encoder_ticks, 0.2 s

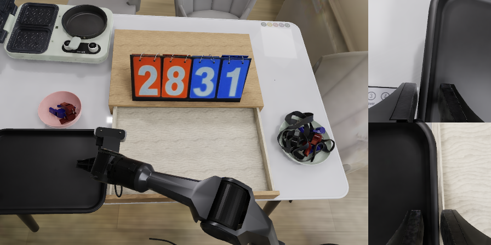R joints 63 120 -96 -22 55 78, 276 115 87, 36 14 -92, -4 -98 -17, 15. L joints 45 99 -53 -35 49 64, 278 450 75, 35 -20 -91, 2 -98 22, 17. Camera -9 -8 869, 47 -11 -88, -6 -99 10
2770,3414,954,1797,2669,2941,15,2560,3171,1443,1648,2610,2773,17

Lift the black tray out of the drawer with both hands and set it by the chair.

2815,3549,659,1796,2814,2926,0,2650,3258,1330,1646,2679,2867,0
